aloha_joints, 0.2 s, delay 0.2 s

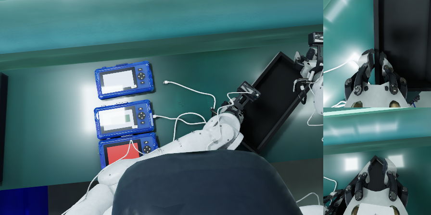R joints -106 -18 99 -106 -18 18 29, 466 -476 172, 76 -6 -64, -8 -100 0, 32. L joints 55 -113 -19 -56 70 23 -45, 336 -277 40, 44 -45 -78, -72 -69 0, 13. Camera 190 13 1036, 17 -2 -99, -10 -100 0
[0.954, -1.975, -0.335, -0.976, 1.214, 0.405, -0.791, 0.11, -1.854, -0.320, 1.729, -1.846, -0.320, 0.312, 0.506, 0.27]

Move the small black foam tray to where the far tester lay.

[0.938, -1.980, -0.297, -0.921, 1.157, 0.413, -0.740, 0.00, -1.853, -0.320, 1.729, -1.846, -0.321, 0.312, 0.506, 0.25]
